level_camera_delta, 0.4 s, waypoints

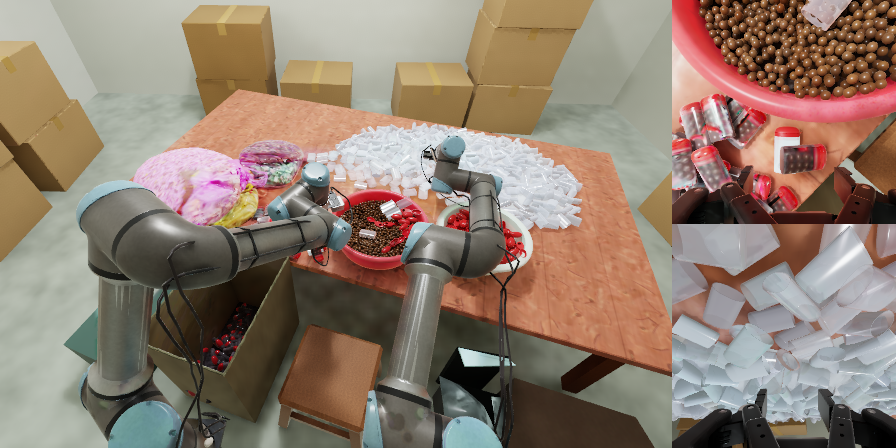R 430 844 1176, 12 68 73, -99 0 17, 54. L -66 865 749, -5 99 12, 37 13 -92, 81. Camera 952, 0 73 69, 100 0 0

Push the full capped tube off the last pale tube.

R500501500500500500501 L503560490513499505499
